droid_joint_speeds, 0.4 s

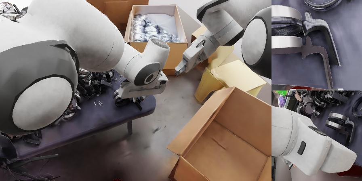R joints 4 35 -9 -96 48 81 -28, 542 -187 190, -52 72 -46, 49 -19 -85, 45. L joints -39 35 3 -106 7 128 -19, 484 -29 70, -12 24 -96, 36 -89 -27, 19. Camera 32 -32 696, 62 2 -78, 2 -100 -1

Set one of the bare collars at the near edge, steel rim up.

[0.00, 0.00, 0.00, 0.00, 0.00, 0.00, 0.00, 0.43, -0.04, 0.09, 0.02, 0.11, -0.07, -0.07, -0.24, 0.75]
